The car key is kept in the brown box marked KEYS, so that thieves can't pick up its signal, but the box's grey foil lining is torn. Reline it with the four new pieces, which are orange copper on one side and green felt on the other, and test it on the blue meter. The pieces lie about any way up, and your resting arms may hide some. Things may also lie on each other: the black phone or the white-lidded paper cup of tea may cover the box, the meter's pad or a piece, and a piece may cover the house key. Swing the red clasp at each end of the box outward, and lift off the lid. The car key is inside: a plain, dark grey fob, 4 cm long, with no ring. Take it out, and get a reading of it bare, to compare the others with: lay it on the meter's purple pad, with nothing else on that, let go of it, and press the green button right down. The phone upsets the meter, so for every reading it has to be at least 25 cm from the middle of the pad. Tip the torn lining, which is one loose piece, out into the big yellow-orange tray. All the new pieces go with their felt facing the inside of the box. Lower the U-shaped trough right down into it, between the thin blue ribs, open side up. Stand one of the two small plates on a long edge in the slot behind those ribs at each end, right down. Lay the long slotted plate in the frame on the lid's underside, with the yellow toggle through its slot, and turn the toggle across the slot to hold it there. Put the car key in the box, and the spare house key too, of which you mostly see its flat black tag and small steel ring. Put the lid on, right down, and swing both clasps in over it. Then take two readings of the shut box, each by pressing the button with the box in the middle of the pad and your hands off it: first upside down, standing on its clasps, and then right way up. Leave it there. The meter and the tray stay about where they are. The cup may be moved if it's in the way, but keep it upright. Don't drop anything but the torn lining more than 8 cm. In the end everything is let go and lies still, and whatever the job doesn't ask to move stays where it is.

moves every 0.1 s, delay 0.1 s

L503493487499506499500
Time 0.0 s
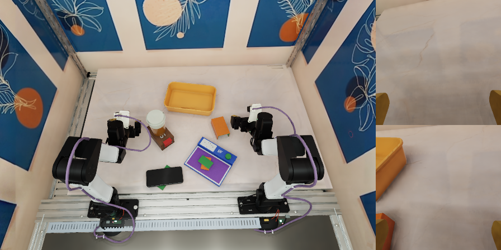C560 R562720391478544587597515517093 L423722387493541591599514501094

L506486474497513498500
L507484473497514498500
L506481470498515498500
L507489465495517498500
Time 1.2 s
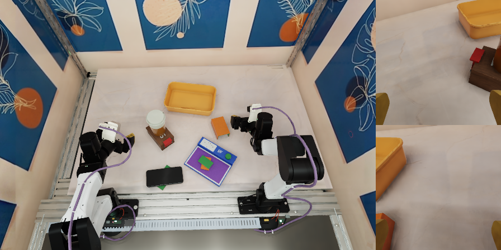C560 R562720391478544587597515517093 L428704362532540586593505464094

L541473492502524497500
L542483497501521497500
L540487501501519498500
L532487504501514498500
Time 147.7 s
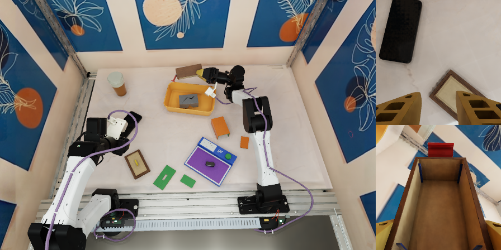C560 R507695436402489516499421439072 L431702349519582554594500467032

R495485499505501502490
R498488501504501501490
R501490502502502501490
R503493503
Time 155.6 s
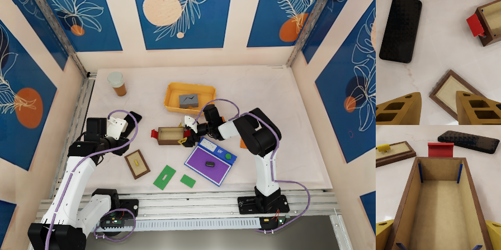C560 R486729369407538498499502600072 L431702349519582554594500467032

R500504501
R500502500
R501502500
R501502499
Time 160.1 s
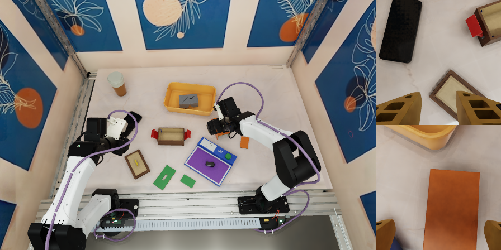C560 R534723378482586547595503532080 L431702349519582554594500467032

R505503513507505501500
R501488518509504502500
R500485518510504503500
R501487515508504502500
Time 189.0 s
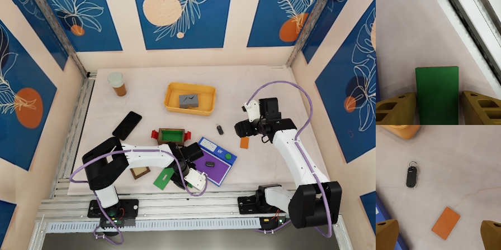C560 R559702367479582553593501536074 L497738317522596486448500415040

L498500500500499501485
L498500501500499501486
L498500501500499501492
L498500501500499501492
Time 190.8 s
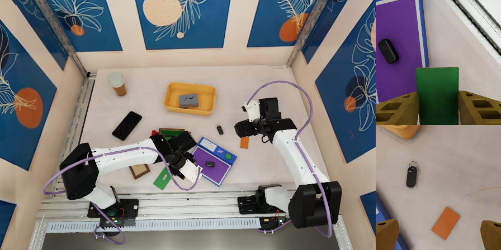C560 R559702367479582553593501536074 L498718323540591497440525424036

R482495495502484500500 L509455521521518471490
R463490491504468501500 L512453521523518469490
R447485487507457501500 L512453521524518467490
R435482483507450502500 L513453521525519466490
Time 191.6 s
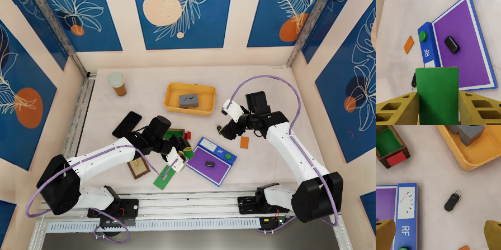C560 R535694365450576541556493583081 L498704338576564507446569453036

R442487471502450502500 L506447518532518464490
R444487470502451502500 L504449516533518464490
R446488474501456502500 L502453515534518466490
R447490478499461501500 L500459514534518467490
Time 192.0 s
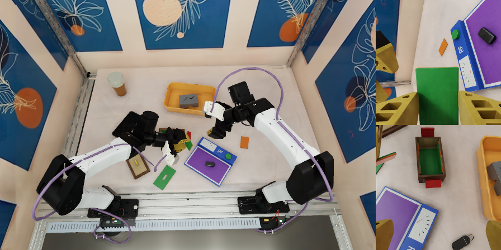C560 R517689362436574519513486598083 L498697345591540508464589473036

R454502482495470500500 L497468513534517470490
R462513483492478499500 L494473511535516472490
R479516482491486498500 L493496513522510481490
R491510483492491499500 L491517515508504490490
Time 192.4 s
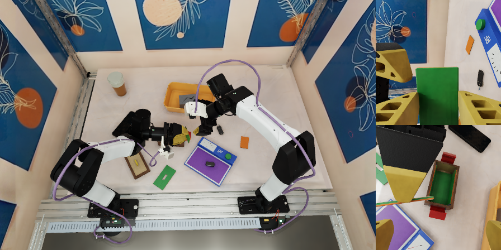C560 R501688362434575502485485598083 L497697353599517503483598494036

R498502484493494500500 L493511508504502494490
R499499485494495501500 L495498501505502495490
R499501485494495501500 L498484496508502494490
R499502485493496501500 L498483495508502495490
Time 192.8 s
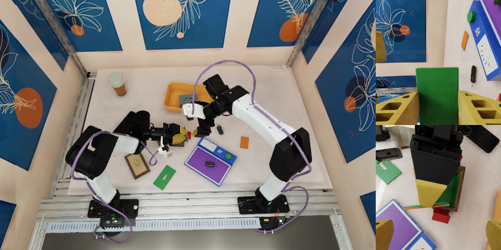C560 R500690361434576499482486597083 L496704357599513501487599494036

R499502487494496501500 L498485496506502495490
R499502491495497500500 L498487495505502496490
R499502494497498500500 L498488496505501497490
R499502498 L498490498504500498490
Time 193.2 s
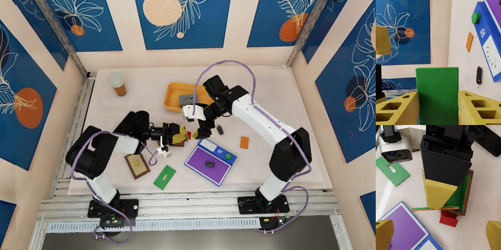C560 R500690358434575493479491597083 L496703356599511500489599496036

L498491499504500498490
L499491500503500498490
L499495500
L500498500
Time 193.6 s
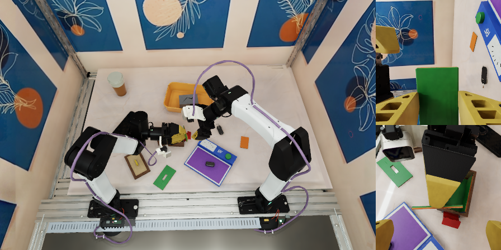C560 R500690357434575492479491597083 L495701356600509500491600499036

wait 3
R497506500499500499500
R494511499498499498500
R494511499498499498500
R494511499498498498500
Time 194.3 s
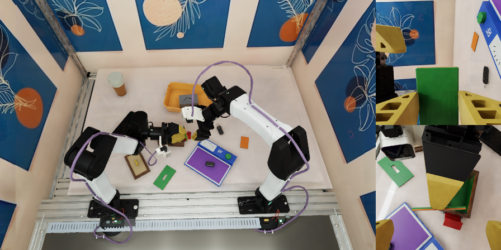C560 R499692357435575490477493597083 L495701356600509500491600499036

R494508500498499498500
R493507500499499499500
R494505500499499499500
R495504500
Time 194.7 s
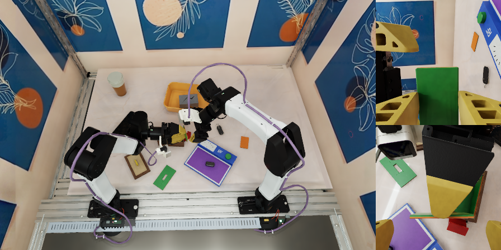C560 R497696356437576486475497597083 L495701356600509500491600499036

R495504501500499499500
R494505501499499499500
R493506501
R496503501
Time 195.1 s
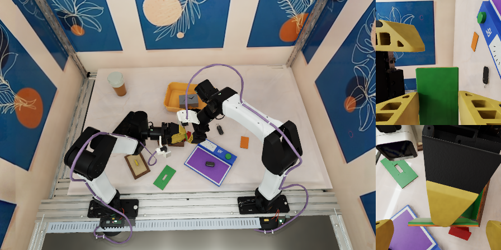C560 R495697356438577484474499596083 L495701356600509500491600499036

R497500501
R499499502
R499499502
R499499502501500500492
R499499502501500500492
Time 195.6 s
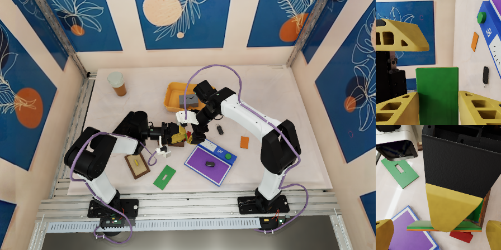C560 R495698355438577483473499596082 L495701356600509500491600499036

R499499502501500500484
R499500502500500500484
R499501502500500500484
R500501501500500500484
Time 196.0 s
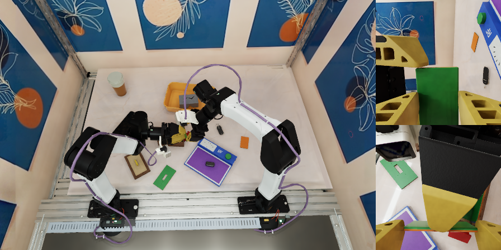C560 R495698356438577484473499596061 L495701355600509500491600499036

R501500500500500500485
R500500500500500500486
R500500500500500500492
R501500500500500500492
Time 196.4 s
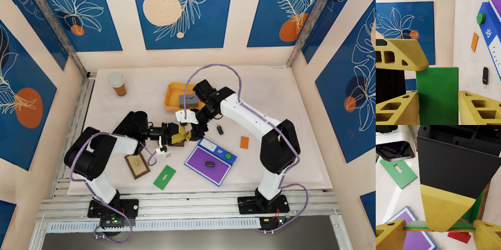C560 R495698356438577484473499596059 L495701355600509500491600499036

R500500500500500500492
hold
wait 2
L500500501500500500516
L500500500500500500516
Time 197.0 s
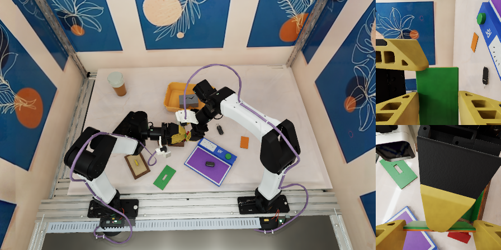C560 R495698356438577484473499596059 L495701355600509500491600499040

L500500500500500500511
hold
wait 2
L483493498502501500500
L466487497503501499500
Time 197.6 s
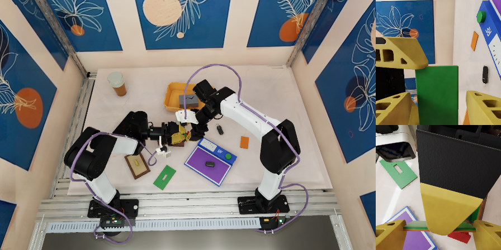C560 R495698356438577484473499596059 L494701356600509501491600499051

L454481496489495498500
L454481491472492496500
R494499528509514502490 L463486497459480493500
R488498557518528504490 L468488508454469492500
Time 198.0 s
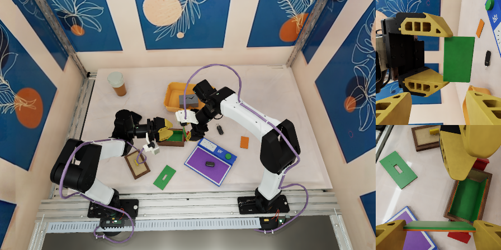C560 R494698356438577484474499596059 L481693358599506512495599490051

R484516554519531503490 L471501509449464494500
R483532540517529502490 L470513508446462496500
R490539516509520499490 L468524505445463497500
R498536504504512497490 L467531503445463498500
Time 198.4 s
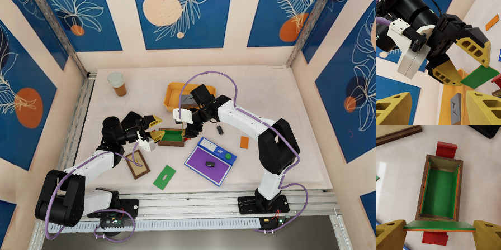C560 R491708365439579506495489599059 L472687357592510539511587452051

R501518508504509499490 L466531502448463498500
R502508510504507500490 L466529501451463498500
R500504509504505500490 L468521501454464497500
R500503508504504500490 L470512501458465497500
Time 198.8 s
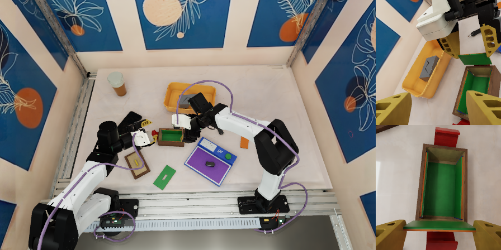C560 R490713365441580510501488599059 L461693358571534562540553425051

R501504506503503500490 L474506498461466496500
R501504506503503500490 L475504495464467496500
R501504504502503500490 L476503493465467495500
R501502503 L477501493467468495500
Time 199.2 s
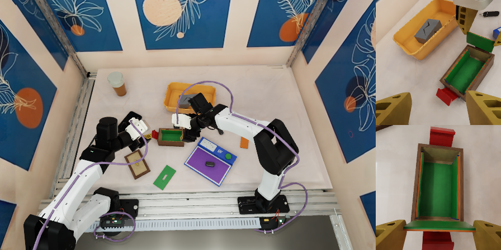C560 R490714366441580513503486599059 L455693357554552566562527427051

L482498496470472494500
L486498500473476495500
L492497506481484496500
L496494510489490498500
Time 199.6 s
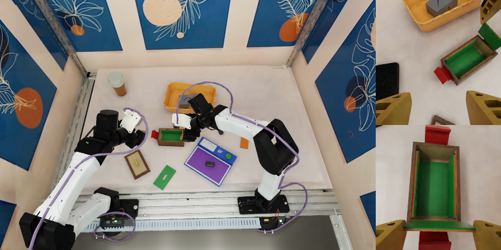C560 R491715367441579515505485599059 L449691357539569561583503444051

L498494509495495499500
L500494507499497500500
L500495505
L500494505
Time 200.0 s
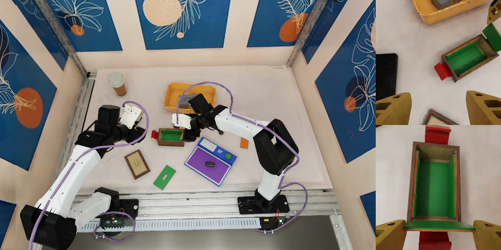C560 R491715367441579515504485599059 L449691358537572559585499447051

L501494505
L501494505
L502495505
L501496504
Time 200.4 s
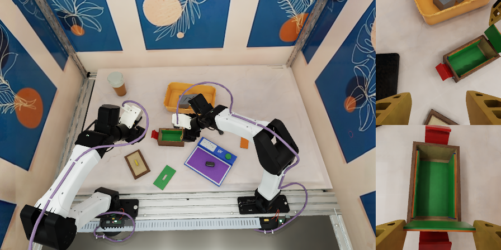C560 R491715367441579515504485599059 L449691359536572559585500448051

L501498502
L500498502
L501499501
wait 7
R500502499499500499490
R500506499
R500508499497501499490
R500509499497501498490
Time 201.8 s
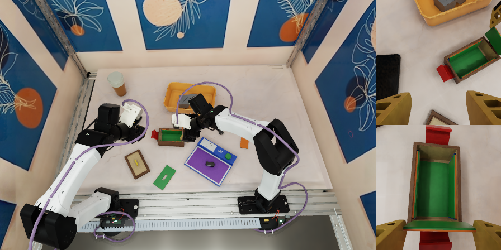C560 R490715367441579514504485599059 L449690359536572560586500448051

R500511500497501498490
R500514500496501498490
R500514501496501498490
R500513501496501498490
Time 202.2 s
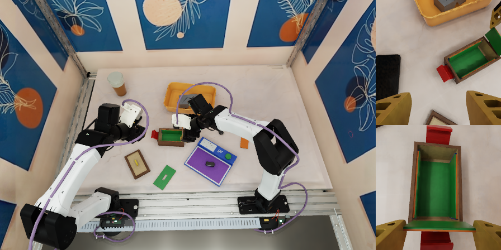C560 R490715366441580514505486599059 L449690359536571560586500448051

R500511501497500498490
R500509501497500498490
R500509501
R500509501
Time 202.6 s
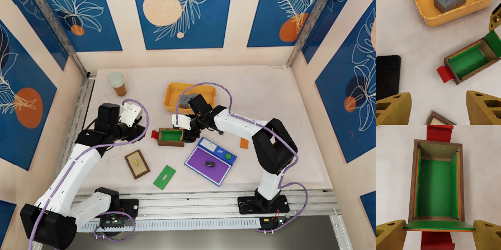C560 R490716366442580513505487599059 L449690359536571560586500448051

R500506501
hold
R499497502
R499497502
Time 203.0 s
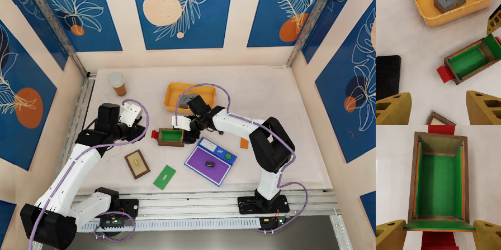C560 R491719366443582512504489599059 L449690359536571560586500448051

R499498502
hold
hold
hold
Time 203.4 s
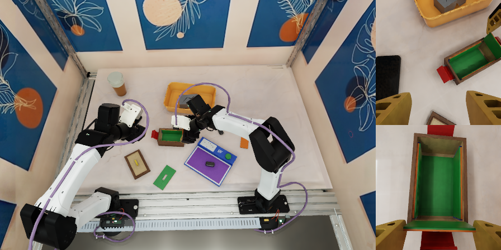C560 R490718366443582511504489599059 L449690359536571560586500448051

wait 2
R500500498
R502500497500501500490
R502500496
R503500495
R503501495
R503502495
R503504496499500500490
R503505496
R503507496499500499490
R503509497
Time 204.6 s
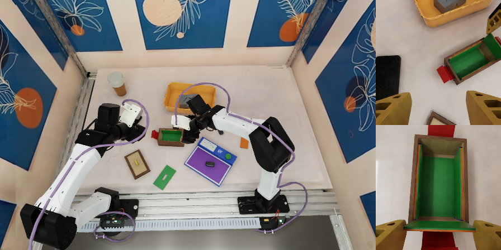C560 R490718366443581511505490599059 L449690359536571560586500448051

R503512497498501498490
R503513498498501498490
R503512498
R502509498
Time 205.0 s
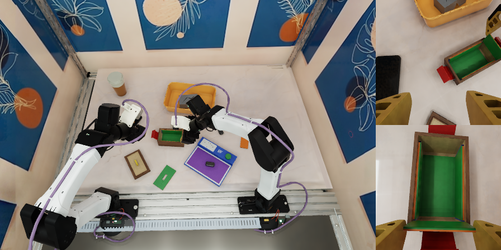C560 R490720366444582510504491599059 L449690359536571560586500448051

R502508498
R502507498
R502507498
R502507498
R502507499
R502507499
R502505498
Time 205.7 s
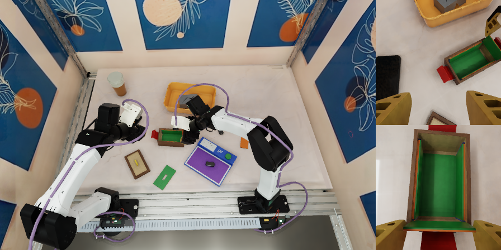C560 R490721366444582510505491600059 L449690359536571560586500448051

R502504499
R502502499
hold
hold
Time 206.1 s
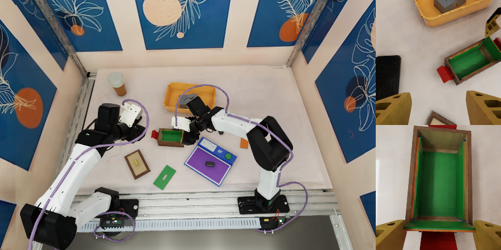C560 R490722366444582510505491599059 L449690359536571560586500448051

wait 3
R501502500498500499490
R501504500497501500490
R501505501495501500490
R500507501494501500490
R499506500493501501490
R498503500493501502490
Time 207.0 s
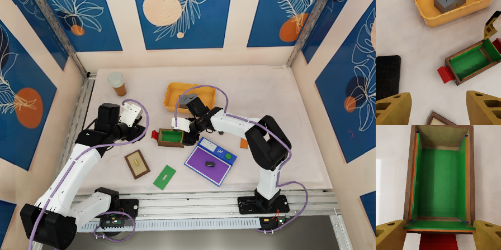C560 R491724365445583508506494600059 L449690359536571560586500448051

R498500501494501502490
R498497501496500502490
R498496501497500502490
R497496501497500501490
